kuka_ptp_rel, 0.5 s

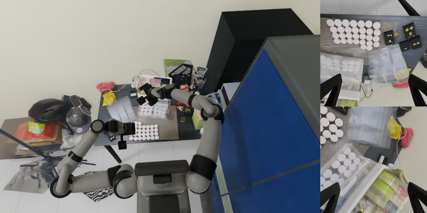R joints -94 22 -90 -78 21 -5 -32, 525 73 351, 32 52 -79, 65 49 58, 89. L joints 50 98 97 -141 14 -51 -86, 310 198 317, 31 1 -95, -2 100 0, 89. Camera -137 4 1255, 54 -2 -84, -7 -100 -2

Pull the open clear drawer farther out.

R: PTP_REL {A1 11.16, A2 -6.44, A3 8.44, A4 8.59, A5 -26.29, A6 -9.93, A7 -12.26}
